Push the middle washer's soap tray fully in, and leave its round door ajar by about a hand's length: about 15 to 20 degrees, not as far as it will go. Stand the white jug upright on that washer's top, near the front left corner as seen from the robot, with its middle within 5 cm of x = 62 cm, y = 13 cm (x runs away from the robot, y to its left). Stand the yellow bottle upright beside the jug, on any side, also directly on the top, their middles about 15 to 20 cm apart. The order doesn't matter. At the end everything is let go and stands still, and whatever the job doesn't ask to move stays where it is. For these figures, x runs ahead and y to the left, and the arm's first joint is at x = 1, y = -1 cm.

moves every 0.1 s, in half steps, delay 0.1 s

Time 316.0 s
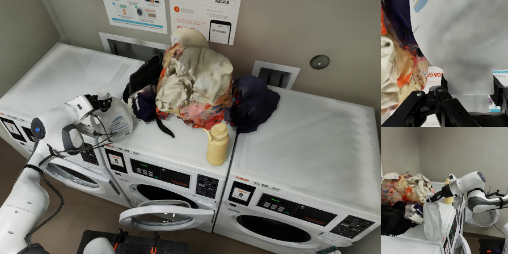C556 R407708428534549580408500539052e379701262

R498506498496500502536
R498504498498500502536
R496500498500498500528
R487486485502498500519
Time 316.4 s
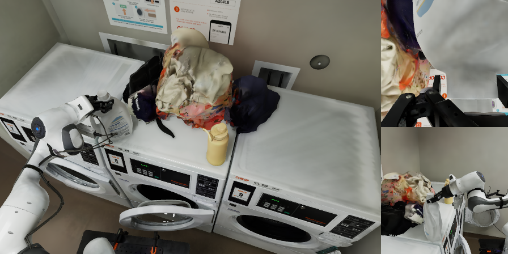C556 R407710427534551579408501539072e379701261

R480472471502498500511
R472448438
R466430410
R496434406500502502500
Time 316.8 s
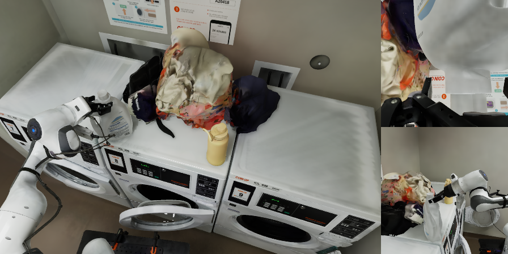C556 R405707423534552579408500539087e379701258

R529446412496506504500
R560460426494510504500
R581474447492510504500
R588482463490510507500
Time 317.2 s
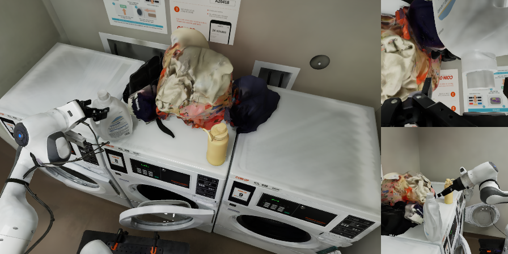C556 R409700410536555576410498544087e379703248

R588486470490508507500
R563486482492504504500
R561484484492502504500
R563484484492504506500
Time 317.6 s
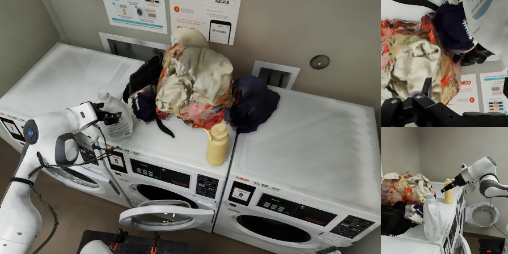C556 R422699403539560570414497551087e380702247

R575480481491504509500
R560478490494502506500
R564476492492502506500
R568476494492504506500
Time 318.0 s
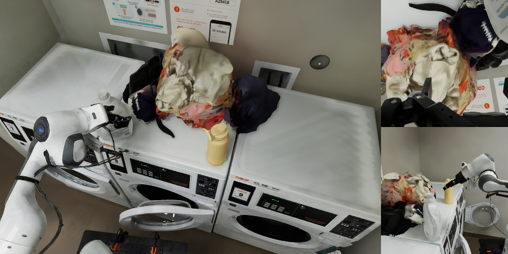C556 R433699399541564565417496556087e382701247

R579474489490506507500
R568472494492504504500
R574472495492504504500
R580474495492506504500
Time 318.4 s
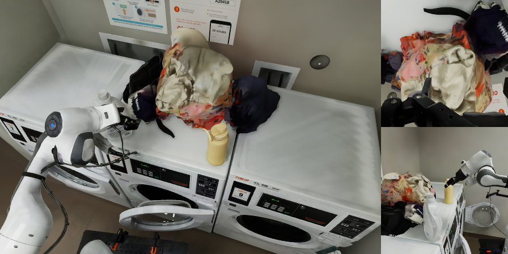C556 R443699395540569560420494560087e385699249

R592474492490508505500
R578474495492506502500
R582474497492506500500
R586474497492506500500
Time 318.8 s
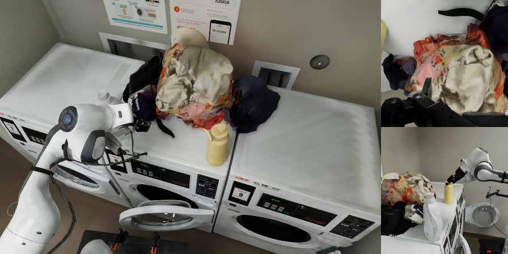C556 R454699392540574555424493565087e389697252

R596474494490508503500
R582474497492506500500
R586474501492506502500
R592476500490506503500
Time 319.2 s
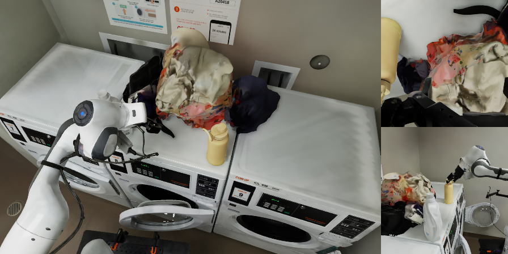C556 R466698389540578549428493569087e393695256

R602476498488508503500
R586476501492506502500
R590478504492506502500
R592478502490506503500
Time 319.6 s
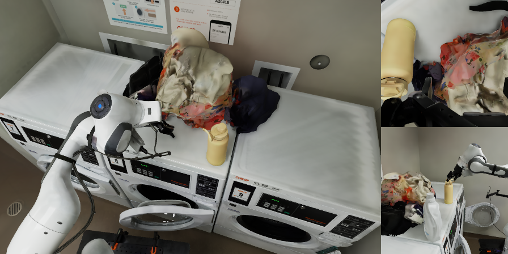C556 R477699387539581543433494574087e399694261

R602478500490508505500
R586478505492506502500
R593478506492506502500
R596480504492506504500
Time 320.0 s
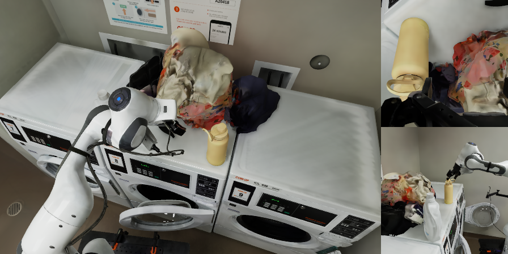C556 R489699385538585537437495577087e406692267

R604480502490508505500
R590478504494506504500
R593484506494508504500
R595488506494508504500
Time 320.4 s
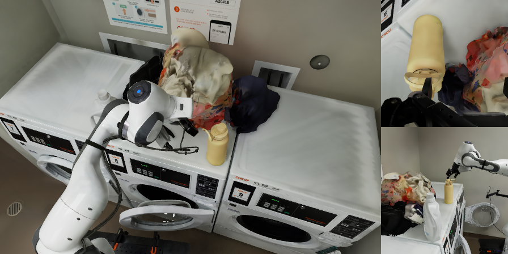C556 R501699383537588530441497581087e415692272

R596490502494510504500
R590490504494510504500
R579490507496508504500
R567490508498508504500
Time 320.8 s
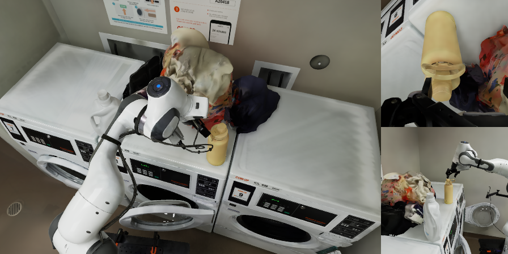C556 R512701382535591524445499583087e424693278

R557490509500506502500
R551488507500506502500
R542488505
R538486506
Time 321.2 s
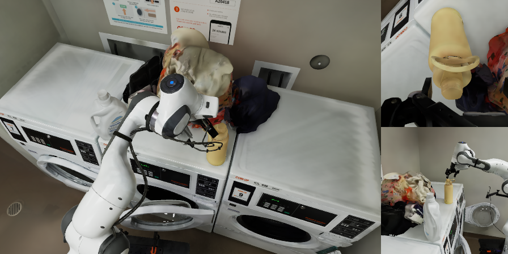C556 R518702381533592521447500585087e430694282

R536488506502504500500
R536488504
R536490504500504498500
R532488504
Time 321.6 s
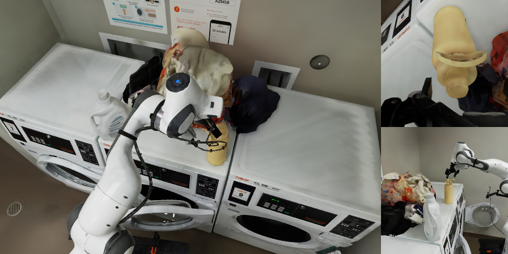C556 R521703381532593519448500585087e433695284

R526488506
R519486509
R514484507
R512484507
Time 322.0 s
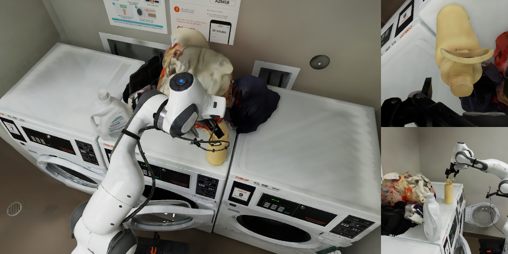C556 R523703381532593518449501586087e435696285

R512484507
R510488507
R508494507
R504498506
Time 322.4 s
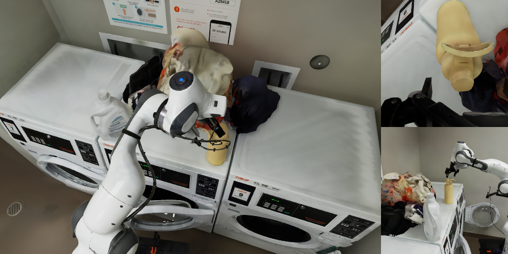C556 R524702381534592519449501586087e436696286

hold
hold
hold
hold
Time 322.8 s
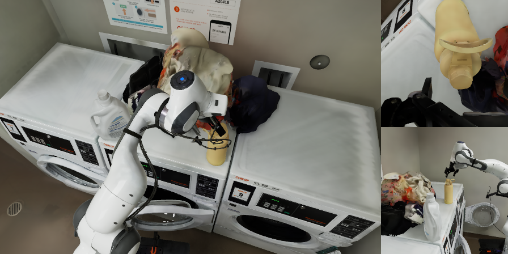C556 R525701382534592520449500586087e437697286

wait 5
R506522502
R512544505
R519562509
R521568513
R519562509
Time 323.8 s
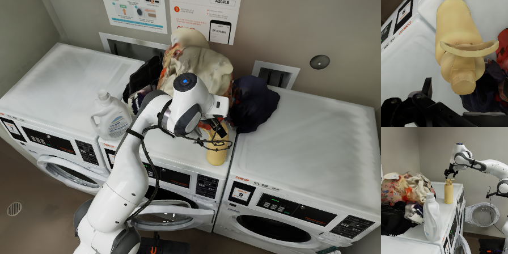C556 R526706383533593518449501586087e437697286

R510542503
R506532502
R504524500
R502522500
